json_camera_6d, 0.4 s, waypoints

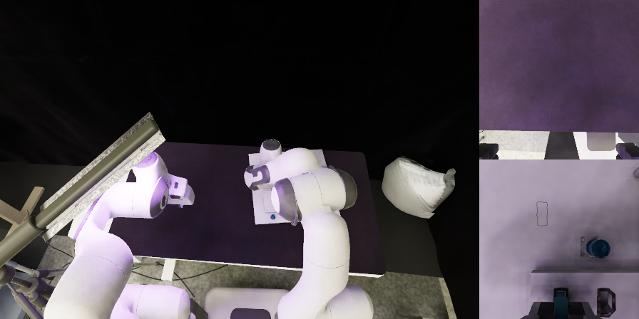R 132 100 1351, 3 56 82, 100 -6 1, 8. L -253 157 1003, 1 56 83, 100 5 -5, 78. Camera 1215, -3 -56 -83
{"right": {"position": [0.132, 0.100, 1.351], "rotation": [-0.060, -0.823, 0.565, 0.998, -0.065, 0.011], "gripper": 0.008}, "left": {"position": [-0.253, 0.157, 1.003], "rotation": [0.067, -0.826, 0.559, 0.998, 0.048, -0.049], "gripper": 0.078}}

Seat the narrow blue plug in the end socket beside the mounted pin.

{"right": {"position": [0.133, 0.106, 1.360], "rotation": [-0.059, -0.824, 0.564, 0.998, -0.064, 0.011], "gripper": 0.000}, "left": {"position": [-0.253, 0.157, 1.003], "rotation": [0.067, -0.826, 0.559, 0.998, 0.048, -0.049], "gripper": 0.078}}
